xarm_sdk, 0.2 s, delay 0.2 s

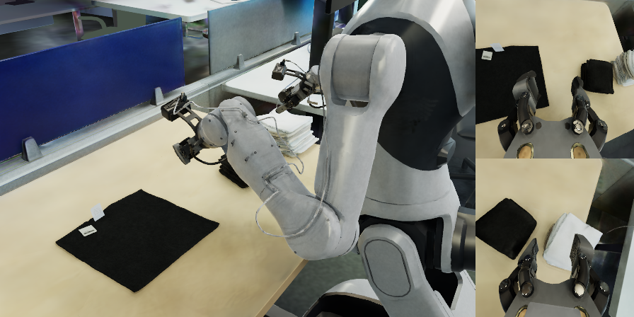R 441 -256 186, 74 13 -66, 32 -93 17, 65. L 449 204 217, 75 -29 -59, -20 -95 22, 64. Camera -241 953 740, 51 -71 -48, -82 -58 -1
right.set_servo_cartesian([440.6, -255.8, 185.7, 165.4, -46.7, 29.6])
right.set_gripper_position(457)
left.set_servo_cartesian([449.2, 203.7, 217.3, 159.3, -50.6, 4.7])
left.set_gripper_position(451)

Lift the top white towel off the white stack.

right.set_servo_cartesian([424.7, -273.6, 174.4, 155.3, -35.7, 47.2])
right.set_gripper_position(324)
left.set_servo_cartesian([444.5, 164.2, 214.7, 138.5, -42.2, 17.3])
left.set_gripper_position(353)
